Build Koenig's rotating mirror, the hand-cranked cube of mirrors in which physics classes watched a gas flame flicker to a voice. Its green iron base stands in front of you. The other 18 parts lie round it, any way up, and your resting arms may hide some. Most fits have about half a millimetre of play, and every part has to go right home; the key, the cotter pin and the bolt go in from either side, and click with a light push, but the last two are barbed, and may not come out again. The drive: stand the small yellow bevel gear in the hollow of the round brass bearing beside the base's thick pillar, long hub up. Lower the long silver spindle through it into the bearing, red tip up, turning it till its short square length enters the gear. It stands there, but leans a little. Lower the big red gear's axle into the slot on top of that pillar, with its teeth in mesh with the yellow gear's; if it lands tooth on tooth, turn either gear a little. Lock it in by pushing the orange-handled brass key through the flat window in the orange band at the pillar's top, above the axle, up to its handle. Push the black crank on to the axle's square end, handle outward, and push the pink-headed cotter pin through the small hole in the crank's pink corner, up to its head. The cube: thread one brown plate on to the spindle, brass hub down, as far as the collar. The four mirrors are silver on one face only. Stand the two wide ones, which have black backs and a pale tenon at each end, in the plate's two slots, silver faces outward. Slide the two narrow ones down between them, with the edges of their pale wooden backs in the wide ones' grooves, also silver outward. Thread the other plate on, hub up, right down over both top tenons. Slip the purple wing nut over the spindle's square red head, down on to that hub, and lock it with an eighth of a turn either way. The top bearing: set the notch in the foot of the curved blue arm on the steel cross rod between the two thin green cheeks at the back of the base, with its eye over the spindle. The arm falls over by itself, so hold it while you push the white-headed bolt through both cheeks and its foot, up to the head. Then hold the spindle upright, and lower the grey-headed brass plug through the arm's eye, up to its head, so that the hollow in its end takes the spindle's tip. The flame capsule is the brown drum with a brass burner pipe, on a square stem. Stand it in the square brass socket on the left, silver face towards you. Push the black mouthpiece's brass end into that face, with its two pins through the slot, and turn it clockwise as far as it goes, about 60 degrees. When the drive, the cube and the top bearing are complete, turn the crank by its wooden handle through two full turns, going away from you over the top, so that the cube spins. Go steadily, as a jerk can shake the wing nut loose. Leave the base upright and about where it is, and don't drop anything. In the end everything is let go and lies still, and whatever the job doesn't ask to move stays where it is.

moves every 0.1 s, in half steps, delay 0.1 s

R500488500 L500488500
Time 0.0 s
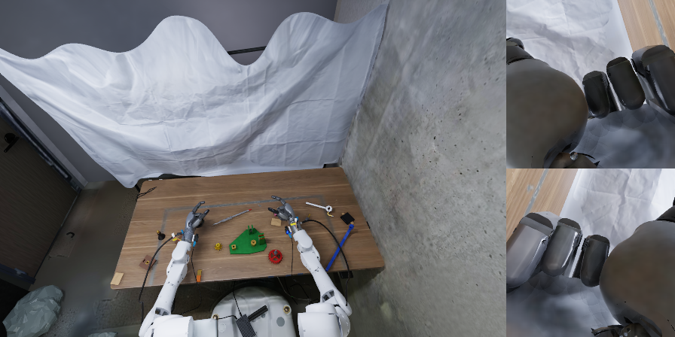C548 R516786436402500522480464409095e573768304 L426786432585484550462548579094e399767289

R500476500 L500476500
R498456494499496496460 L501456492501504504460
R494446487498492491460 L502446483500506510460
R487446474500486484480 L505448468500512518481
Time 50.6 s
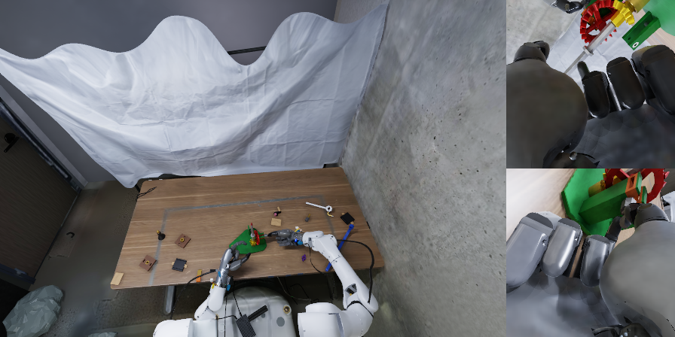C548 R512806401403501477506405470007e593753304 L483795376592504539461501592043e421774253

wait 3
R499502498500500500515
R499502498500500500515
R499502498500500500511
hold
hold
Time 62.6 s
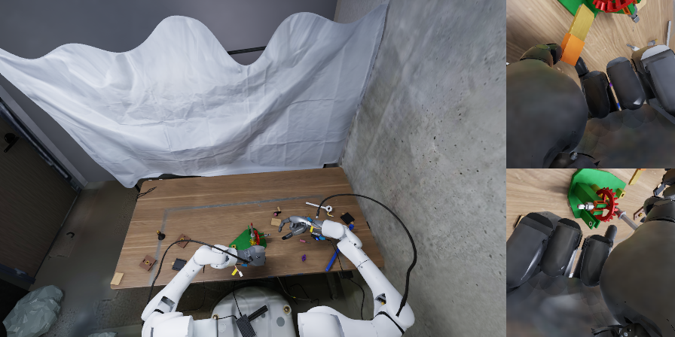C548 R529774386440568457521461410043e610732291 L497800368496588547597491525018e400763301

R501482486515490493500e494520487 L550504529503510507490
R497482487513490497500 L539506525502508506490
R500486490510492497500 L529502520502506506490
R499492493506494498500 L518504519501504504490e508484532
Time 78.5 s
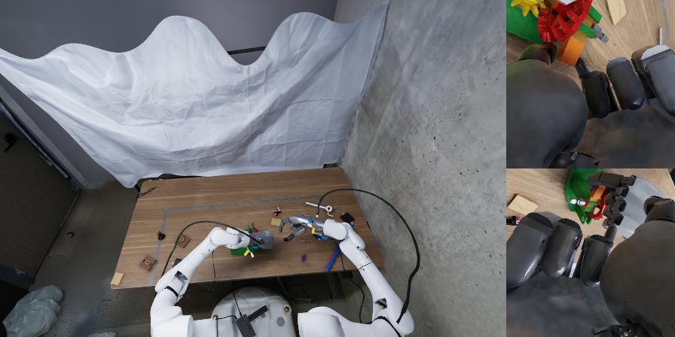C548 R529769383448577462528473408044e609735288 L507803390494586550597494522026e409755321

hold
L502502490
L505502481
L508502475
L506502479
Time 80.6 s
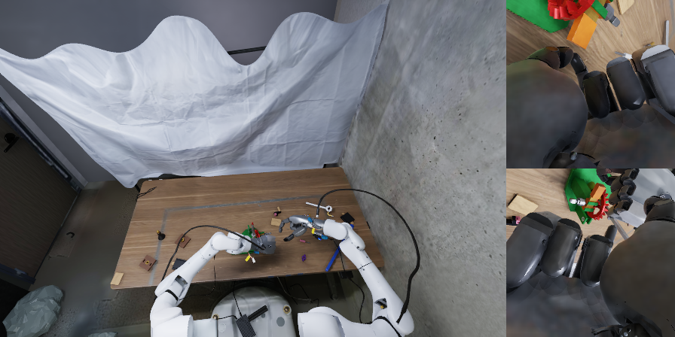C548 R529769383448577462528473408044e609735288 L508804384494587549597494522000e409758318

L499500506
L497500513
L495500517
L494500515
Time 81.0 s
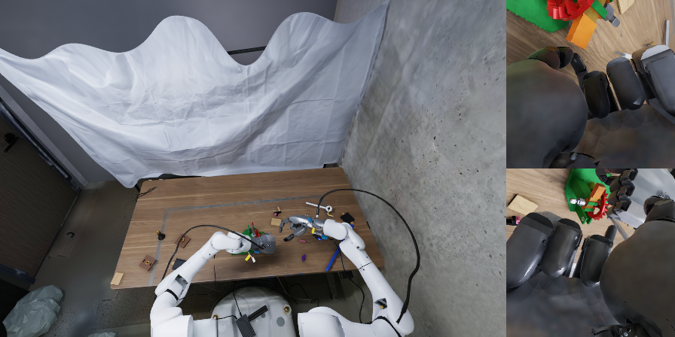C548 R529769383448577462528473408044e609735288 L508805384495587549597494522000e409757319

L496500514
L496500514
L494498518
L493498516
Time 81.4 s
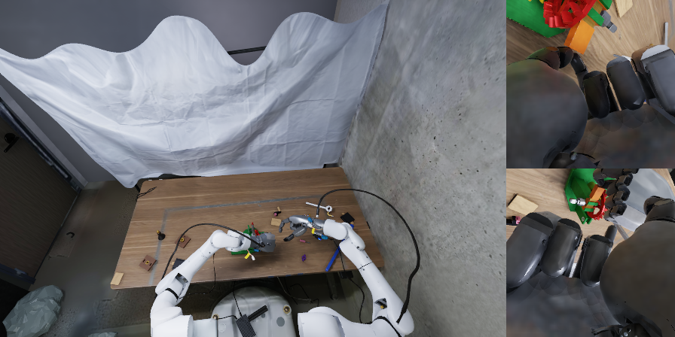C548 R529769383448577462528473408044e609735288 L508805386495587549597494521000e409756320

L496498514
L496500511
L496500508
L496498508
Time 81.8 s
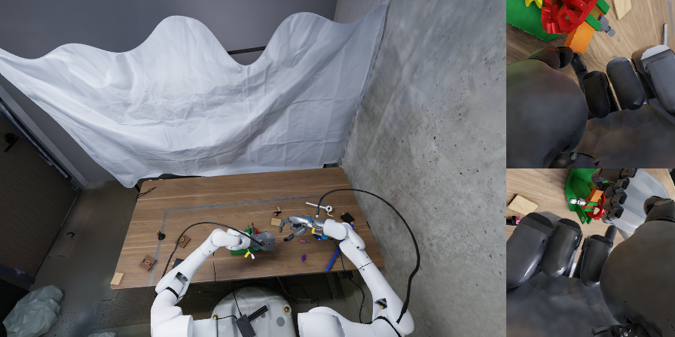C548 R529769383448577462528473408044e609735288 L508805388495587549598494521000e410756321

L496498508
L496498508
L495498507
L495498507
L495498507
L496498508
L496498508
L495500507
L497500505
L497500505
L497500505
L497500505
L497500505
L497500505
R499508511502500496491 L499496498
R499516521505500493491 L499492493
R501526543508500491500 L504484473
R501534558511498488500 L510478456
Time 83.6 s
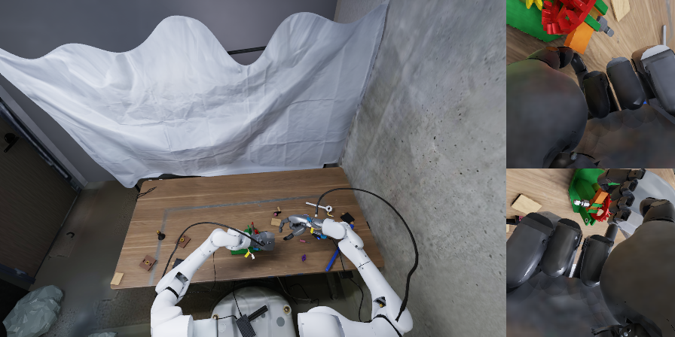C548 R529772385451579463527474407036e609736290 L507804388493587550597495522000e410756320

R500526551508498491500 L515482455
R497524554509500492500 L512486464
R498530561512500490500 L509488470
R497534559511500488500 L510488468
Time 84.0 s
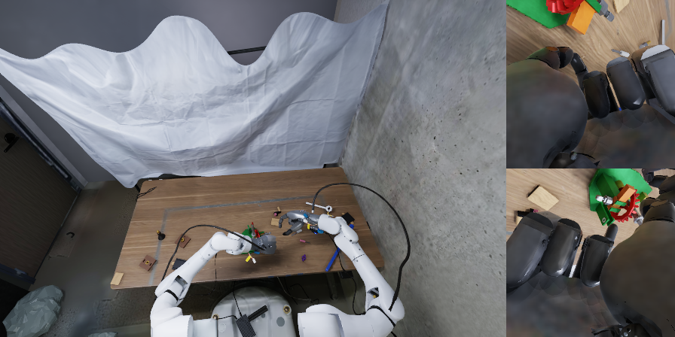C548 R530779395458585468526478406036e606738298 L508800382493586550597495522000e409758318

R496530562510500490500 L508494478
R496532565512500490500 L504500486
R496532562512500490500 L504502492
R495532561510498490500 L504502492
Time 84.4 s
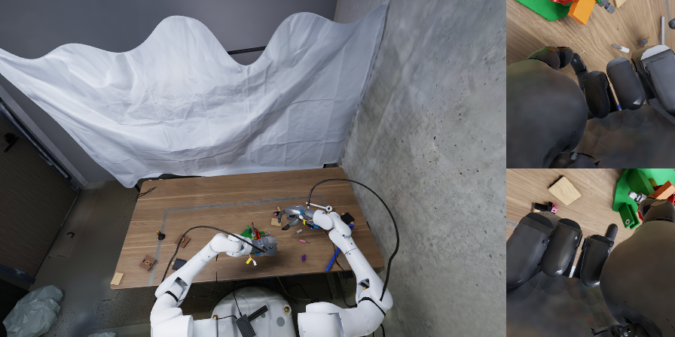C548 R530787407466590475524483405036e601742307 L509799379493586550597495522000e409758317

R496534565510498490500 L504500492
R496530562511500491500 L504500492
R496530562512500490500 L504500492
R498534564511500488500 L504500492
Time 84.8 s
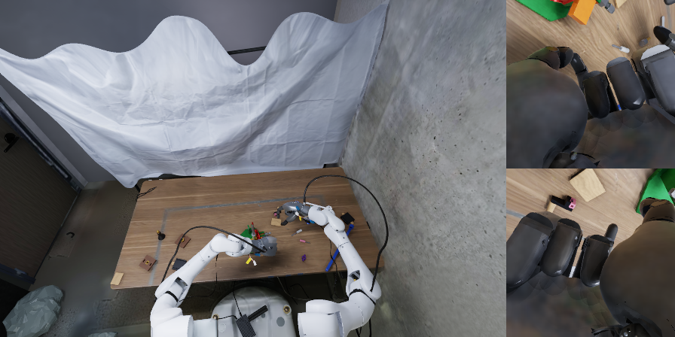C548 R530795418473594481524488404036e595744315 L509799379493586550597495522000e409758317

R495534561510500490500 L504500492
R496532562510500490500 L502502493
R496534565511500488500 L502502496
R496532562511500488500
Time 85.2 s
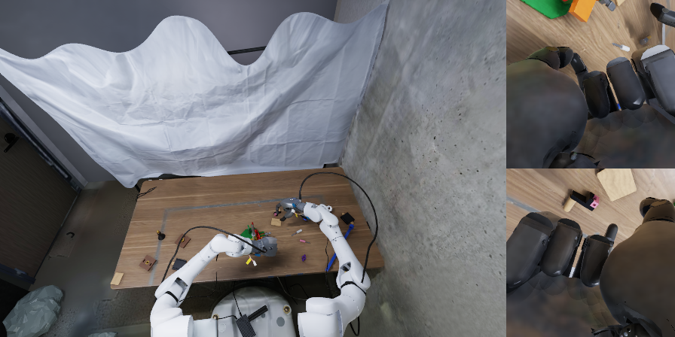C548 R530803430482598488523492403036e588745323 L509799378494587549597494522000e409759317

R495526551508498491500
R496520542508498494500
R499516537506500495500
R498512530505500496500
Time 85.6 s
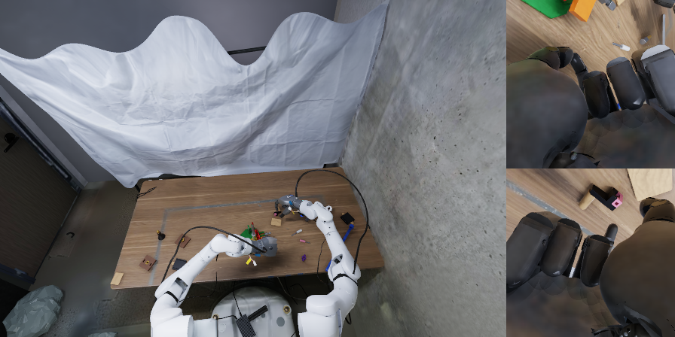C548 R529809439488599494524497403036e582744331 L509799378494587549597494522000e409759317

R499510524505500496500
R500506518
R499504514502500496500
R500504516
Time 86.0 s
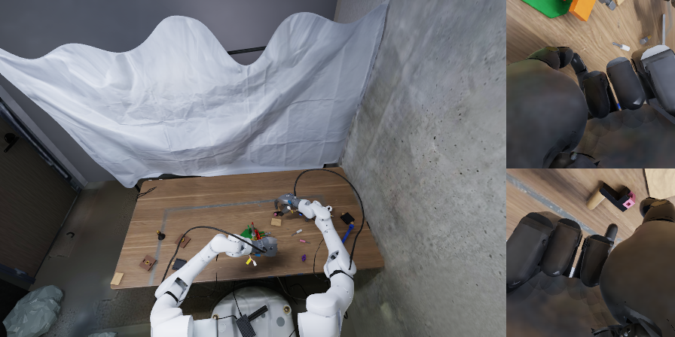C548 R529812443491599496524498403036e578743334 L509799378494587549597494522000e409759317

R498504517503500497500
R500506516
R499504511
R499500508
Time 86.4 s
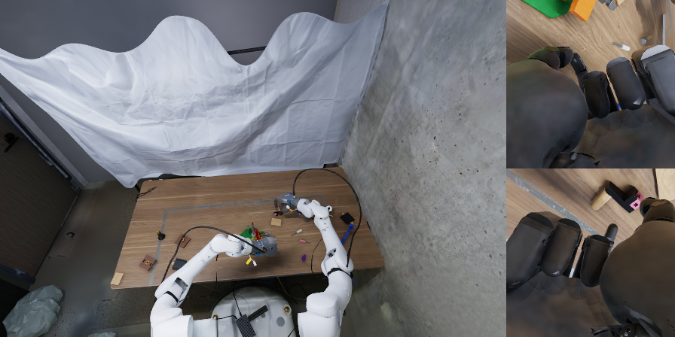C548 R529813445492600497524499403036e576742336 L509799378494587549597494522000e409759317

R499496506
R500496503
R500496503
R500496503
R500496503
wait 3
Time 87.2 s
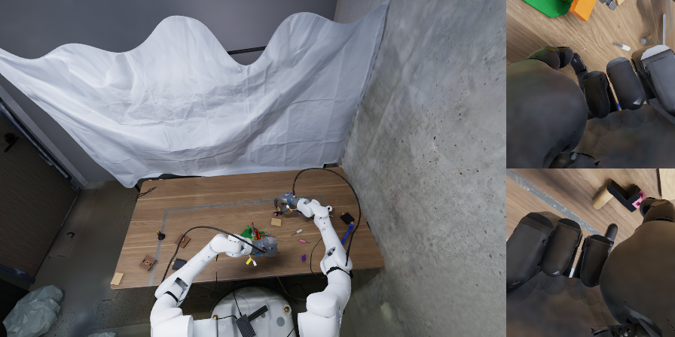C548 R529813446492600497524499403036e575742337 L509799378494587549597494522000e409759317

hold
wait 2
R500512500502500499500
R497522500
R496532498502500499500
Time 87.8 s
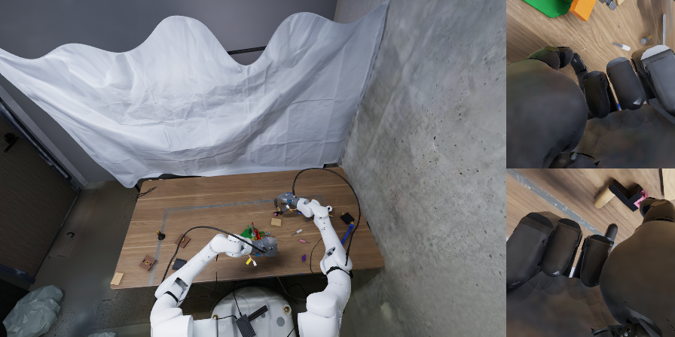C548 R529814447493600498524500403036e575742338 L509799378494587549597494522000e409759317

R495532497
R496526498
R497520500
R498516501501500502493
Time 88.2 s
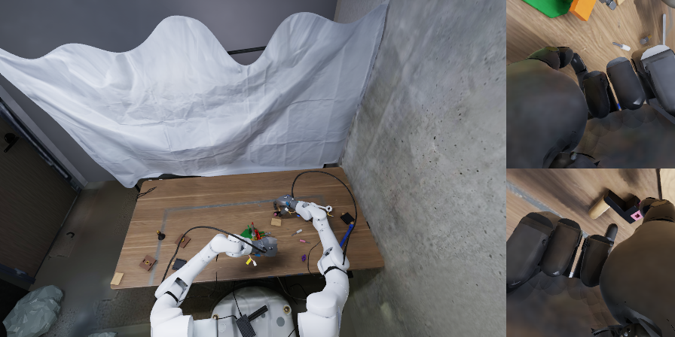C548 R528819446493600499524500403036e572743338 L509799378494587549597494522000e409759317

R498514501501500502493
R499516498
R499512498
R500510500
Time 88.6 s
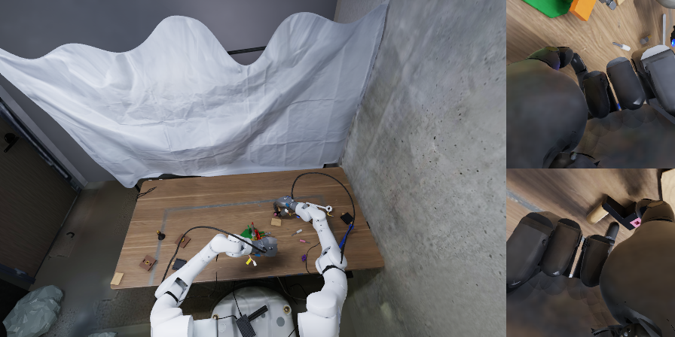C548 R528822446492600499524501403029e571742339 L509799378494587549597494522000e409759317

R500508500
R500506500500500500472
R500502500500500500472
R500502500500500500482
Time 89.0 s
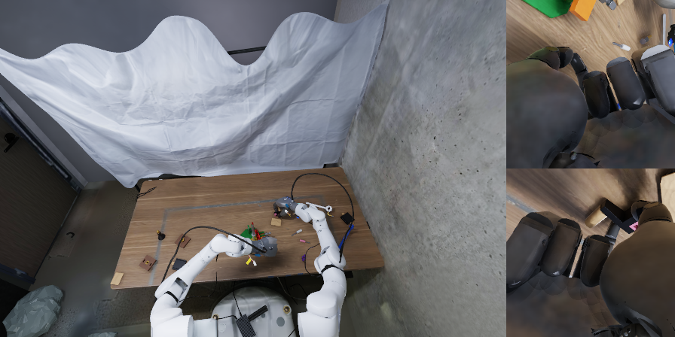C548 R528824446492600499524501403020e570742340 L509799378494587549597494522000e409759317

R500502500500500500482
R500502500499500498482
hold
hold
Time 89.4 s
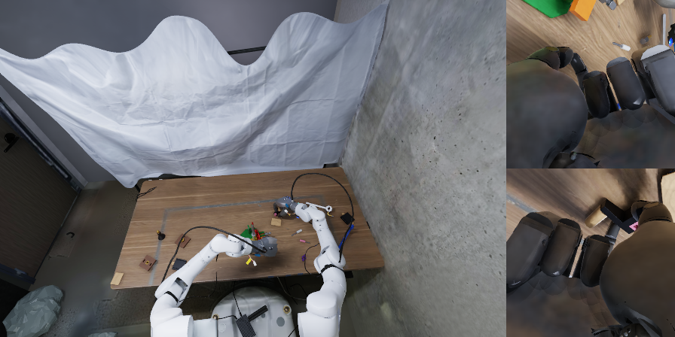C548 R528823446493600499524501403020e569742340 L509799378494587549597494522000e409759317

hold
hold
R502494499 L501494502501500494532
R502486499 L504488502501498489532
R502466496499502506490 L502474509502492480522
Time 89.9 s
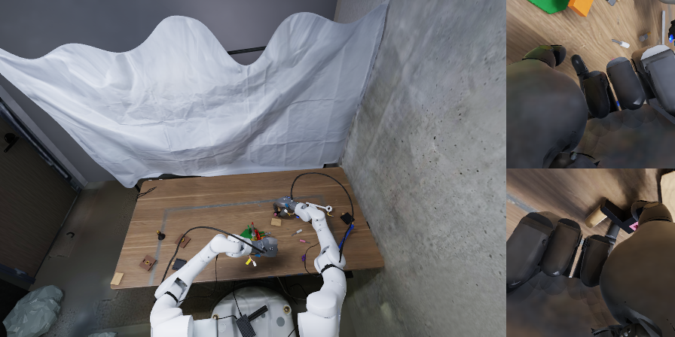C548 R528823446493600499524500403020e570742340 L510798378497587549597492521019e409759316

R502452493499502508490 L506462511503490472500
R506446482495504517490 L507456512505488468500
R506446472492506522490 L506456511505488465500
R509452464489508527490 L508456509504488463500
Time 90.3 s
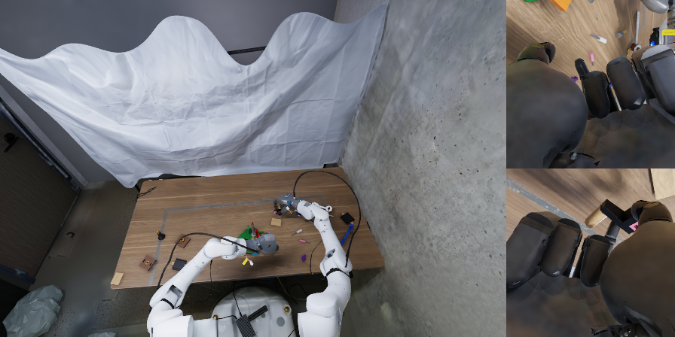C548 R527813444484599496522500402020e576744335 L513791379511585551592472526030e405762309

R509456457488510533490 L506458511502488465500
R510460456487510534490 L508458509502486465500
R512462454487510531490 L508458509504486463500
R510460456488510533490 L508460506504488463500
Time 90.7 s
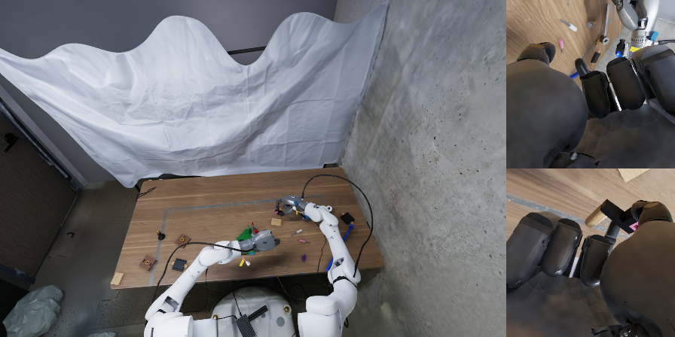C548 R528803436462592489516495401020e583747327 L515781381529579555580449532030e402765299

R509458454487510534490 L506460508503488466500
R511462453485510533490 L508458509503488466500
R510460456487510531490 L512456508504488463500
R509460454488510533490 L511458507501488463500
